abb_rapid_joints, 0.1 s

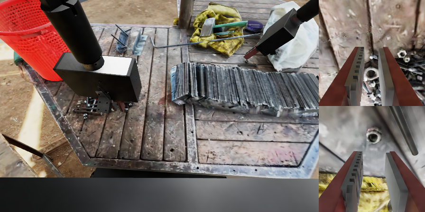R joints 32 69 -49 -63 -33 -57 -35, 602 -350 36, 23 31 -92, -80 59 0, 17. L joints -83 101 57 -107 -6 -56 -23, 331 107 76, 8 -4 -100, 15 99 -3, 11. Torso joints 132. Base. Head 0 57. Camera 109 0 417, 55 0 -84, 0 -100 1
T_ROB_R: MoveAbsJ [31.5,69.3,-48.8,-62.8,-32.8,-56.8,-35.5], vmax, fine, tool0;
T_ROB_R: g_MoveTo 17.3;
T_ROB_L: MoveAbsJ [-82.8,101.3,57.0,-107.0,-6.0,-55.8,-22.8], vmax, fine, tool0;
T_ROB_L: g_MoveTo 10.9;
Set_torso [132.1];
Set_base [0.0,0.0,0.0];
Set_head [0.0,57.4];

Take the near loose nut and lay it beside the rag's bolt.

T_ROB_R: g_MoveTo 17.6;
T_ROB_L: MoveAbsJ [-78.5,100.3,53.0,-105.1,-1.6,-50.8,-16.6], vmax, fine, tool0;
T_ROB_L: g_MoveTo 7.2;
Set_head [0.0,57.2];
